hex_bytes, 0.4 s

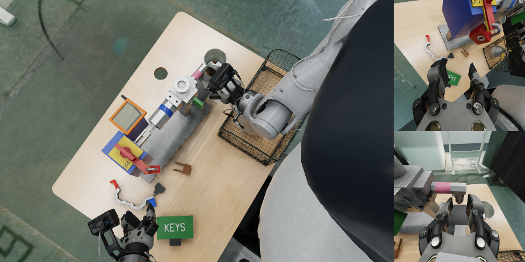R 24 913 361, -76 22 61, 63 0 78, 32. L -142 867 -40, -3 71 70, 80 -40 45, 46. Camera 1107, 0 98 20, 100 0 0

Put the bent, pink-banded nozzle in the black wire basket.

8088028727FB813806FFF8008008008008008009D9
